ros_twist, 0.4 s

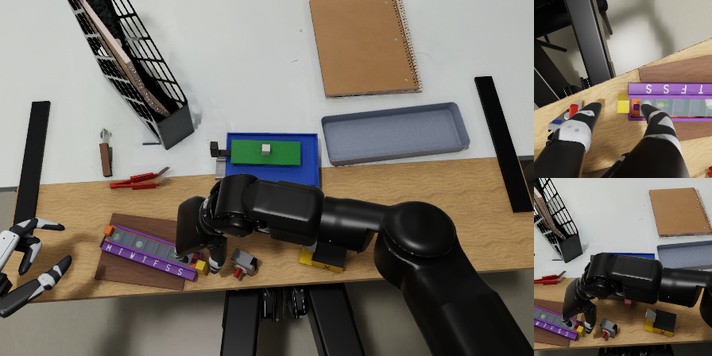R 349 165 58, -16 5 -99, 32 95 -1, 42, tips 9 40 211, 14 95 203, -3 54 137, -25 64 135, -47 75 135. L 360 364 147, 36 -93 -10, 93 35 6, 43, tips 6 43 187, 16 137 185, 25 88 133, 47 95 126, 69 106 120. Camera 119 51 891, 42 0 -91, -1 -100 0

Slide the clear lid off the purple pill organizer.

right_twist: {linear: {x: 0.000, y: 0.001, z: 0.000}, angular: {x: 0.00, y: 0.00, z: 0.00}}
right_gripper: {position: 0.038}
right_thumb: {thumb_x: 0.000, thumb_y: 0.000, thumb_z: 0.000}
right_index: {index_x: 0.000, index_y: 0.000, index_z: 0.000}
right_middle: {middle_x: 0.000, middle_y: 0.000, middle_z: 0.000}
right_ring: {ring_x: 0.000, ring_y: 0.000, ring_z: 0.000}
right_little: {little_x: 0.000, little_y: 0.000, little_z: 0.000}
left_twist: {linear: {x: 0.031, y: -0.018, z: 0.002}, angular: {x: 0.69, y: 0.02, z: -0.19}}
left_gripper: {position: 0.040}
left_thumb: {thumb_x: 0.000, thumb_y: 0.000, thumb_z: 0.000}
left_index: {index_x: 0.000, index_y: 0.000, index_z: 0.000}
left_middle: {middle_x: 0.000, middle_y: 0.000, middle_z: 0.000}
left_ring: {ring_x: 0.000, ring_y: 0.000, ring_z: 0.000}
left_little: {little_x: 0.000, little_y: 0.000, little_z: 0.000}
